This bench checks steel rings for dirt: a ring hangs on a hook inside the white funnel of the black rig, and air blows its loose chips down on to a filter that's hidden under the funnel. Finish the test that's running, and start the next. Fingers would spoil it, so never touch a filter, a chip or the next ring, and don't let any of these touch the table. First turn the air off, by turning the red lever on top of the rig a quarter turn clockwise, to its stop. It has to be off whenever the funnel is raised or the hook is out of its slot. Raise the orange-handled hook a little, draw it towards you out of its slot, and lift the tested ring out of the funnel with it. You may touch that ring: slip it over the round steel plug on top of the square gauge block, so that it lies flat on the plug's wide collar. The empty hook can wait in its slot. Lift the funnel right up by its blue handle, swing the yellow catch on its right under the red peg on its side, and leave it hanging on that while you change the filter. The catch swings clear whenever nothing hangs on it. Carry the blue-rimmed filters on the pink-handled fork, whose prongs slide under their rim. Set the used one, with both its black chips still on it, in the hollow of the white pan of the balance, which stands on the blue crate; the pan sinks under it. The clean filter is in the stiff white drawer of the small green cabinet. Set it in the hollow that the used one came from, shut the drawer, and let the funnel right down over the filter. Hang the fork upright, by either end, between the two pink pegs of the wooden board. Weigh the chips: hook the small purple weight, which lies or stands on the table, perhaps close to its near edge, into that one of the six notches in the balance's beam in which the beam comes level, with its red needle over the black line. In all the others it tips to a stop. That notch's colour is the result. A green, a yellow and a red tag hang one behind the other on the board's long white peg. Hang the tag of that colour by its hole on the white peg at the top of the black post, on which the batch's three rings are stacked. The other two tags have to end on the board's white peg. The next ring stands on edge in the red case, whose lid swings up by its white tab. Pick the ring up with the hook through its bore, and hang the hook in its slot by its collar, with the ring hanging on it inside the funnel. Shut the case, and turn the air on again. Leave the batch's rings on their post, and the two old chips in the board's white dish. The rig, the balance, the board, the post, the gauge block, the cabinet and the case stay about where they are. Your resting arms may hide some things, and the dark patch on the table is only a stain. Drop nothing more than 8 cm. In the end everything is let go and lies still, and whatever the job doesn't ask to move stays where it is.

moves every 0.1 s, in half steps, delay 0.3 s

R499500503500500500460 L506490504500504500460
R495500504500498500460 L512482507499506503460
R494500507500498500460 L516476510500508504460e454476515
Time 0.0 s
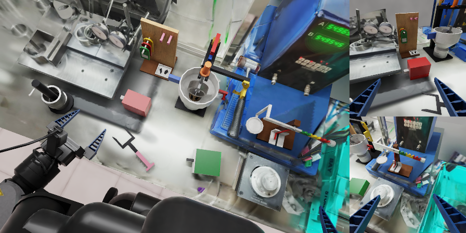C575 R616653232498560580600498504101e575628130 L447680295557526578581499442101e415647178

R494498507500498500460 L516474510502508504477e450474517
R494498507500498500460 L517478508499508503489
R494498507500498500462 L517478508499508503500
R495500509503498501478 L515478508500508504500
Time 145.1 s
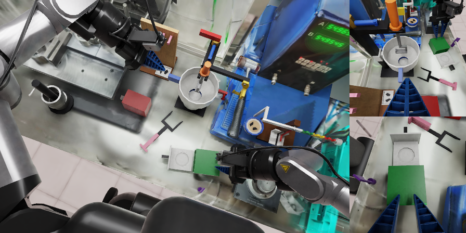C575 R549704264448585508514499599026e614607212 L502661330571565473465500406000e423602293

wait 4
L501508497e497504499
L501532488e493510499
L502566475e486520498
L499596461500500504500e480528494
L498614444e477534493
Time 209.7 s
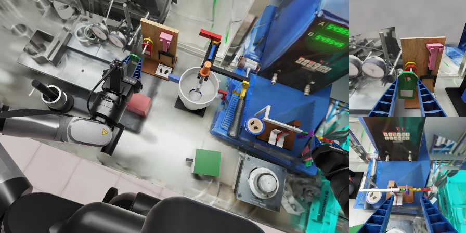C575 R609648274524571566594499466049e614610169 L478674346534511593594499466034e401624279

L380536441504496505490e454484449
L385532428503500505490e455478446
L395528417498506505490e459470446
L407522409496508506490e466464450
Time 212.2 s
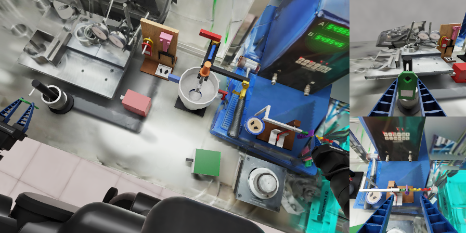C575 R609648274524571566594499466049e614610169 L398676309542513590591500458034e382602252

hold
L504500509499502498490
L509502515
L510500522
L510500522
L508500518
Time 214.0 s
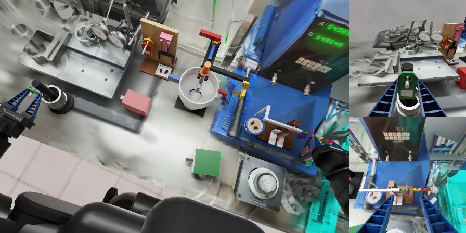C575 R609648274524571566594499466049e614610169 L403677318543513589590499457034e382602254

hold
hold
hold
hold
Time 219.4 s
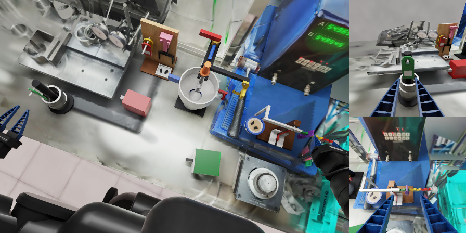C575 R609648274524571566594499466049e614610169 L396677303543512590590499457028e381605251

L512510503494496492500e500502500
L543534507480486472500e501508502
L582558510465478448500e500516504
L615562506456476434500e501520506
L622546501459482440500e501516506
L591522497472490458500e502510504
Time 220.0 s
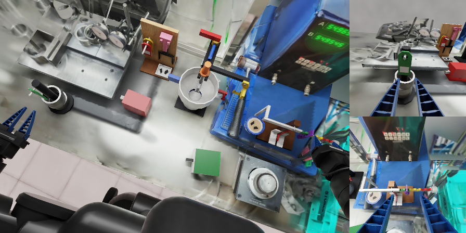C575 R609648274524571566594499466049e614610169 L404684304537518591591475467028e381606251

L540504501490496483500e501504502
L511500504
L503498505
L502498504
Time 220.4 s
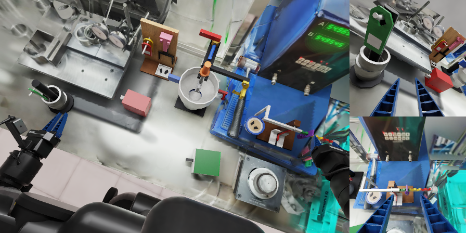C575 R609648274524571566594499466049e614610169 L421691303536526590581444484028e381608252

L502498504
L502498504
hold
hold
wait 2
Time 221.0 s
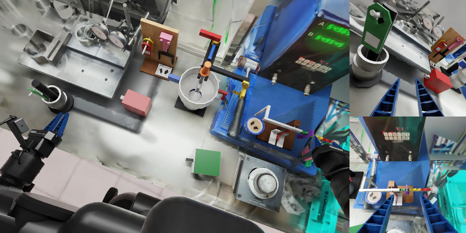C575 R609648274524571566594499466049e614610169 L421691303536526590581443484028e381609252

L507508506497498495500e500506500
L528530518487490482500e500522500
L556552531472480464500e500542500
L588560536462476447500e503554496
L611556534457474436500e504562494
L624540528455476433500e507562490
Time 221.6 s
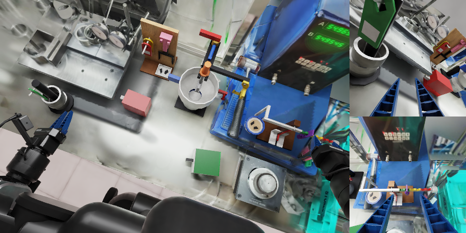C575 R609648274524571566594499466049e614610169 L427697307532531589573432497028e381614252

L625516521458482434500e507554490
L605498513467488445500e507542490
L565494507481492465500e506528493
L525498502491496486500e503512496
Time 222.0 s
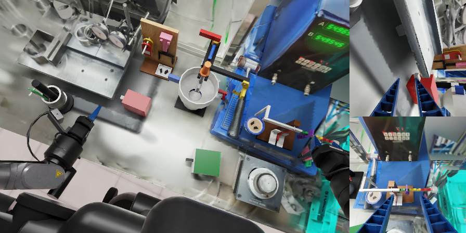C575 R609648274524571566594499466049e614610169 L451706313536544582532411534028e382624251

L504500498
hold
hold
hold
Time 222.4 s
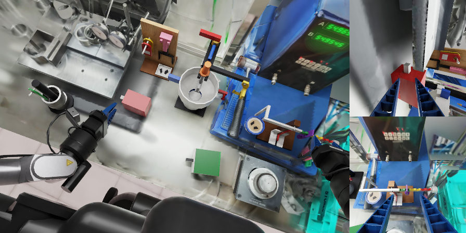C575 R609648274524571566594499466049e614610169 L460705315540545579517411542028e383628250

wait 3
L504506509
L509512520
L513512527
L513512527
L512512525
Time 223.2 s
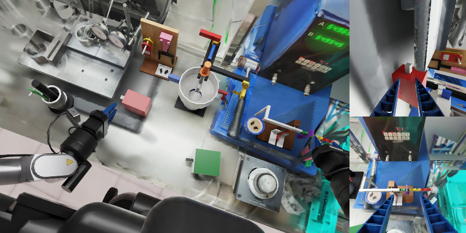C575 R609648274524571566594499466049e614610169 L460706315540546579517411543028e383629250

L512512525
L513510527
L515510526
L515510526
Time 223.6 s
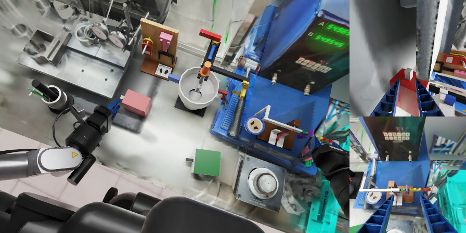C575 R609648274524571566594499466049e614610169 L462709320540546579517411543028e385633252

L512512525
L513492518507506510500
L514474511511510519500
L514462502513514523500
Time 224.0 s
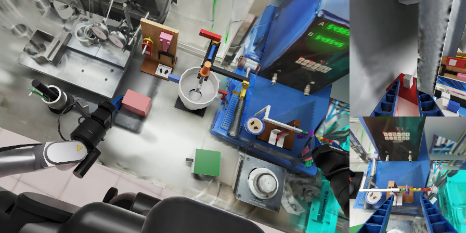C575 R609648274524571566594499466049e614610169 L465711325540546579517411543028e387636254

L514460498515518526500
L518462496515522526500
L520464495516524525500
L519466493515524524500
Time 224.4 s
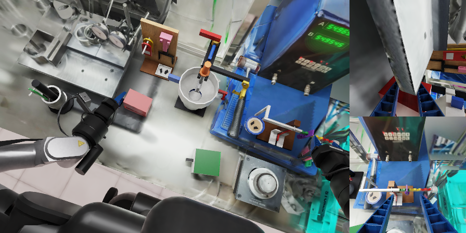C575 R609648274524571566594499466049e614610169 L467707326540546579534412534028e388633257

L521470493514524525500
L523472492515526524500
L524472491515526524500
L522476490515524524500
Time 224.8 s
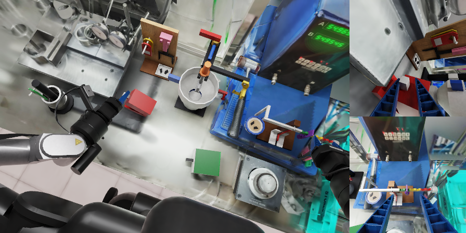C575 R609648274524571566594499466049e614610169 L471699325545546577558419514028e387626261

L524476491517524523500
L524480491517524523500
L524482491516522521500
L524484489516522521500
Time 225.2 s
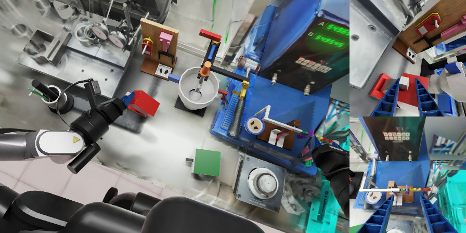C575 R609648274524571566594499466049e614610169 L475695323550545573570429495028e387621263

L525486488516522521500
L525488488517522523500
L527490487519524522500
L526490490519524522500
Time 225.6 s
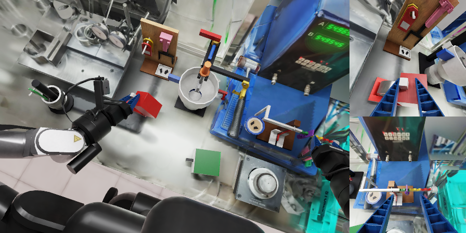C575 R609648274524571566594499466049e614610169 L480691320555545570579444474028e388619265

L526492490519524522500
L527494487520524519500
L527496487520524519500
L529498486520524519500
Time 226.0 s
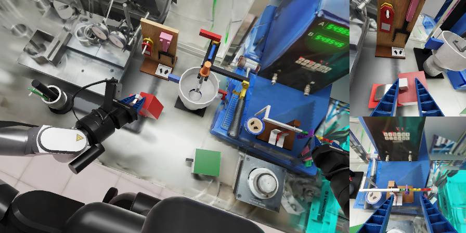C575 R609648274524571566594499466049e614610169 L485689318559545566580466451028e390618267

L531500486520524519500
L531502486520524519500
L531502486520522519500
L525502488517520517500
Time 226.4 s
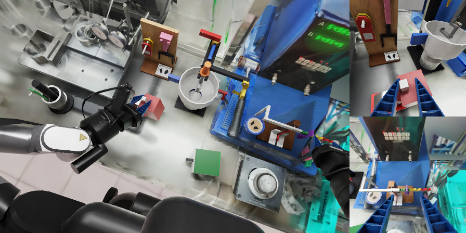C575 R609648274524571566594499466049e614610169 L490689316563545563575485435028e391618269

L524502489515518513500
L520504491512516512500
L516506492511512510500
L500474496507508506500
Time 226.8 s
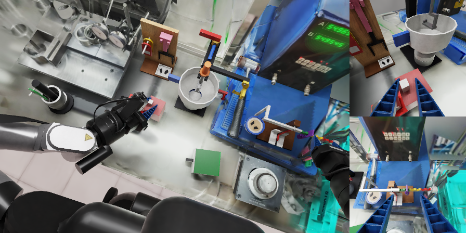C575 R609648274524571566594499466049e614610169 L495690313567545559563507423028e393619272

L484442494501506502500
L493444503498520501500
L509462509495532504500
L510474522496534506516
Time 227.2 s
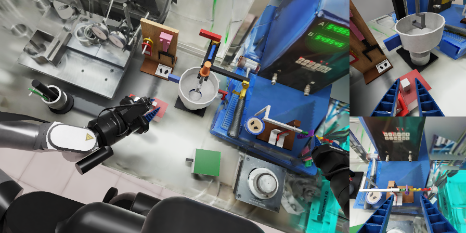C575 R609648274524571566594499466049e614610169 L495685311569546556557513419028e393614272

L515478522497536504516
L515484522498536505509
L516484521498534505500
L523476520496534506500
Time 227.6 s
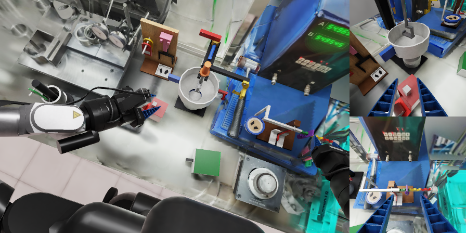C575 R609648274524571566594499466049e614610169 L498680311579550536536509407039e392605271

L528470522496534506500
L537456527497536508500
L544446528498536510500
L557426533501532511500
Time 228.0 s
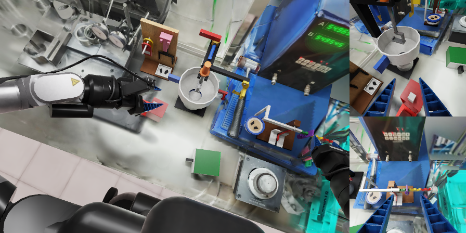C575 R609648274524571566594499466049e614610169 L502676314583556509507506400044e398603277

L566414533499530512500
L571406533501528511500
L571404533503522512500
L570404531503520512500
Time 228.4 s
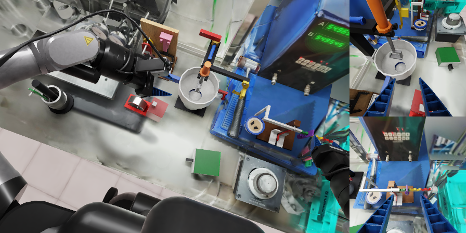C575 R609648274524571566594499466049e614610169 L510665319578562489485502401044e409602285

L570404531502522510500
L545444521503512505500
L519480509
hold
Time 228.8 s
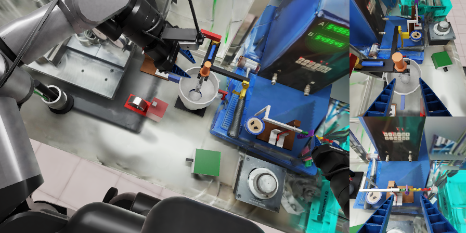C575 R609648274524571566594499466049e614610169 L523646325569569476467499405044e430598294

hold
hold
L508510498
L515518495
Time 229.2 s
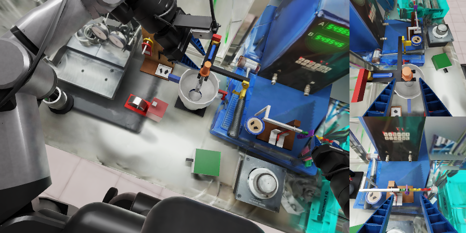C575 R609648274524571566594499466049e614610169 L527641326567569475465500406044e440596296

L520522491
L520524491
L520524491
L518524492
L513518494
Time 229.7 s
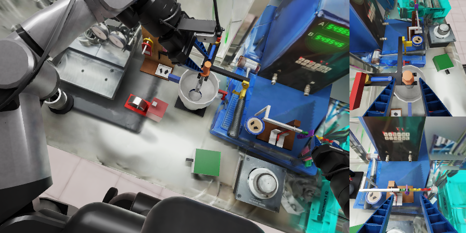C575 R609648274524571566594499466049e614610169 L531645325567570475465500406044e441597296

L507510497498500501460
L502506499498500501460
L500504500500498500471
L500502500500498500484
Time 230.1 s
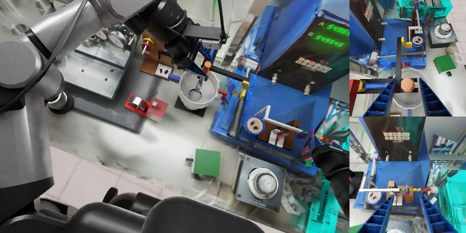C575 R609648274524571566594499466049e614610169 L533647324567570475465500406036e442599296

L498502501501500502483
L498502501501500502483
hold
hold
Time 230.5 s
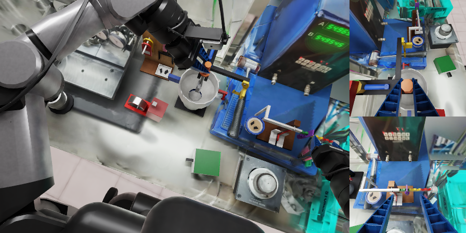C575 R609648274524571566594499466049e614610169 L533648324567570475465500406018e442599296

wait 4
L500498500
L500492500
L500488500
L500484500
L498486490
L493490481
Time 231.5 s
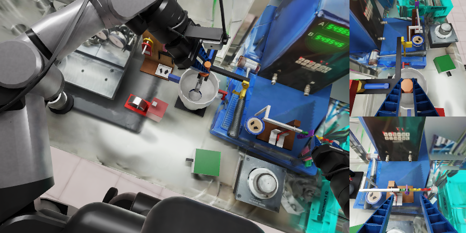C575 R609648274524571566594499466049e614610169 L533647324566570475465500406018e442598296

L492492477
L492492477
L493490477e475482494
L493490477
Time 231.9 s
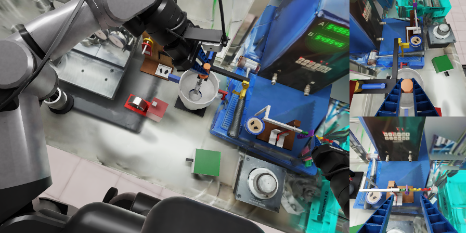C575 R609648274524571566594499466049e614610169 L532646321566571475465500406018e439597296

L484478479
L478466482
L475472489
L474486492502504499490
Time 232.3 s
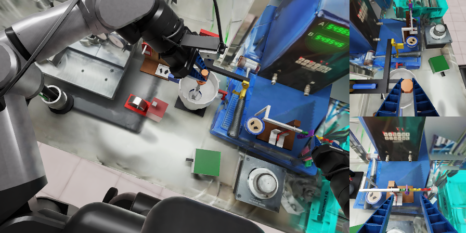C575 R609648274524571566594499466049e614610169 L529645316566571475465499406018e434594294

L473496495
L475496494
L473496495
L473496495500502500490
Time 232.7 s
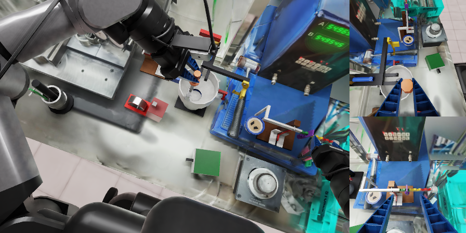C575 R609648274524571566594499466049e614610169 L524642314565571475464500407018e428592292

L472498493
L475496494
L473498495502502499490
L473498495
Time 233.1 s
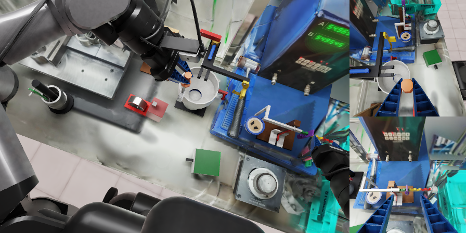C575 R609648274524571566594499466049e614610169 L518643313565572474463500407018e424592291

L473500495
L475500494
L475498494500502500490
L473498495
